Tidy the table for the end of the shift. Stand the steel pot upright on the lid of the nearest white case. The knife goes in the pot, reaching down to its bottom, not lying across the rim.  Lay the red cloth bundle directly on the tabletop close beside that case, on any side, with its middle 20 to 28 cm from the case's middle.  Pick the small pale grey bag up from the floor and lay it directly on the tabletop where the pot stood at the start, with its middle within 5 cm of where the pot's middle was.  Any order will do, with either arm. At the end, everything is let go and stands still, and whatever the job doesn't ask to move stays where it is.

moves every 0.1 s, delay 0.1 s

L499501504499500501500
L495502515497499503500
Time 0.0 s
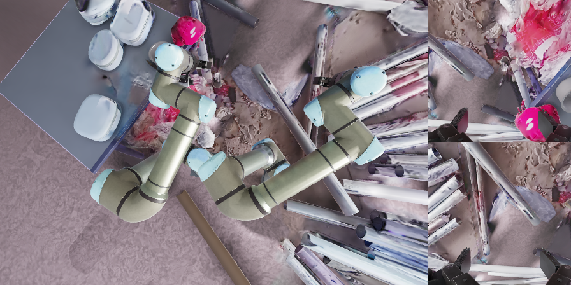C575 R596696356513588546403501524087 L461695386510587549402501518088

L489506532494498506500
L481511548491496508500
L473521562488496510500
L462531571486495510500
L451542576484496510500
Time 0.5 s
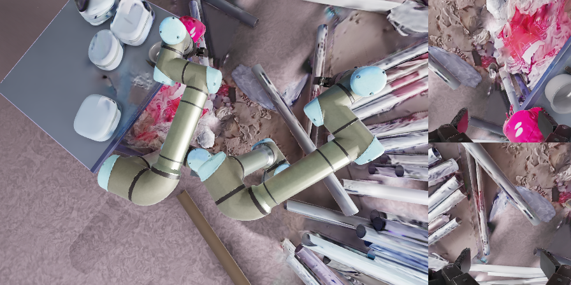C575 R596696356513588546403501524087 L453701405498592538401492515088

L441553575483495508500
L434561569482496507500
L432565558483496505500
L436561545485497503500
L447551532489498501500
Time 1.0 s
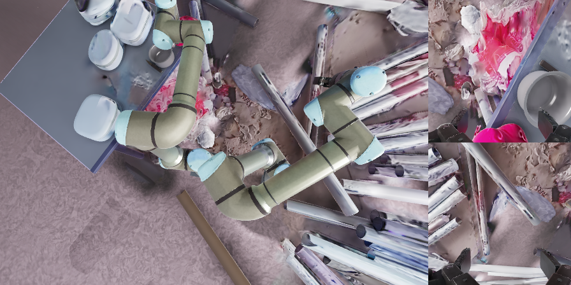C575 R596696356513588546403501524087 L426725435486598512402484512088

L465534519493499500500
L484516508
L496504502
hold
hold
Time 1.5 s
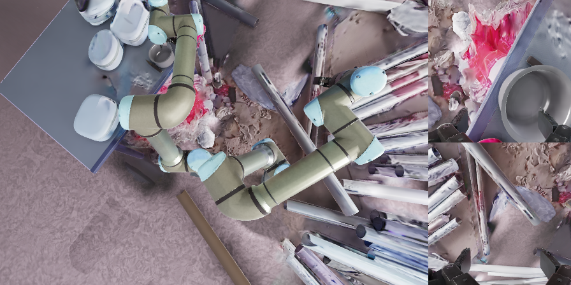C575 R596696356513588546403501524087 L415737441485599503402485512088

hold
L498505501500499500487
L496511503500499501487
L495516503500499501488
L495517503
L495517503
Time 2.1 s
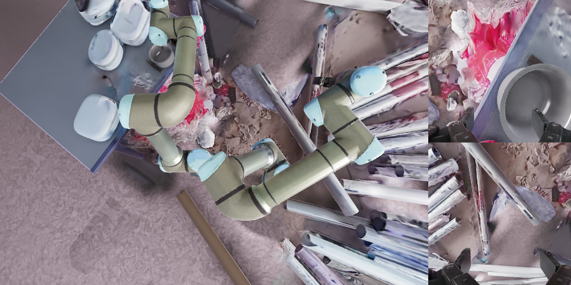C575 R596696356513588546403501524087 L414740442485599504402484511074

L496515503
L496515502500500500473
L497516500500500500473
L497518500500500500475
L497518500500500500491
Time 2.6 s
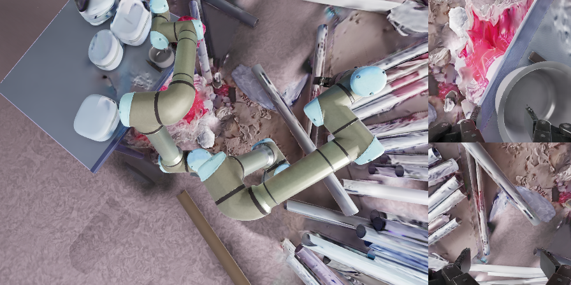C575 R596696356513588546403501524087 L412747443485599504402484511052

L497515501
L498509500500500500460
L500504500500500500460
L500502499500500500460
L500501499500500500470
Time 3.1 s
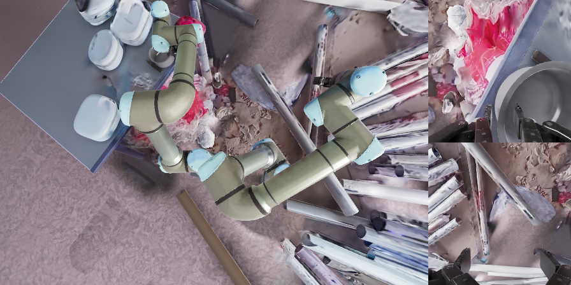C575 R596696356513588546403501524087 L411751444485599504402484511023

L500501499500500500485
L500500500500500500490
L500500500500500500490
L500500500500500500490
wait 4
L500494500
L500488499
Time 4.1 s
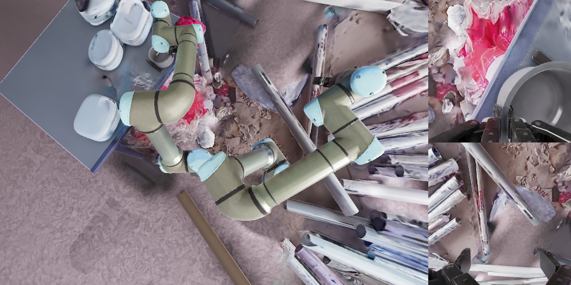C575 R596696356513588546403501524087 L411752443485599504402484511010

L499482500
L499481501
L499481501
L499481500
L499481500
